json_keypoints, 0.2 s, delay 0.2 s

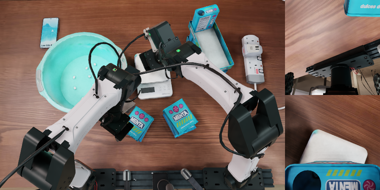R 418 8 129, 47 25 -85, 47 -88 0, 79. L 154 166 139, -33 24 -91, -60 -80 0, 88. Camera 25 43 903, 30 1 -95, -1 -100 -2
{"right": {"points": [361.4, -21.9, 231.2, 394.5, 51.7, 129.5, 440.6, -35.7, 129.2]}, "left": {"points": [193.2, 137.1, 248.6, 121.4, 123.0, 139.3, 185.7, 209.6, 139.1]}}

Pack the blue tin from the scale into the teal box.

{"right": {"points": [361.8, -63.4, 316.0, 414.6, -4.0, 221.7, 439.9, -55.2, 220.9]}, "left": {"points": [193.2, 137.3, 248.9, 121.3, 123.0, 139.6, 185.7, 209.7, 139.3]}}
